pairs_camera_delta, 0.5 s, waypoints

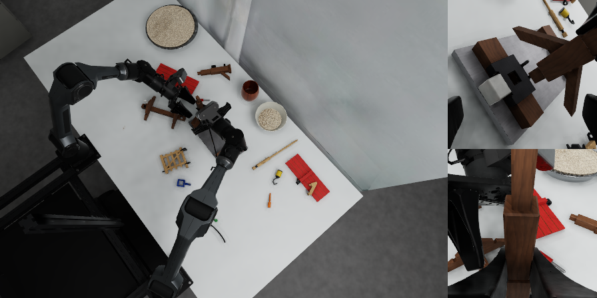R -83 -147 1060, -56 -55 62, 77 -61 16, 18. L -133 -165 1130, 74 56 37, -6 61 -79, 100. Camera 1132, 0 -26 -97

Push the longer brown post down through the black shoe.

R: position x=+17 y=+11 z=+14 rotation rx=-2.2 ry=+1.5 rz=+1.0 grip=-18 | L: position x=+0 y=+0 z=+0 rotation rx=+0.0 ry=-0.1 rz=+0.0
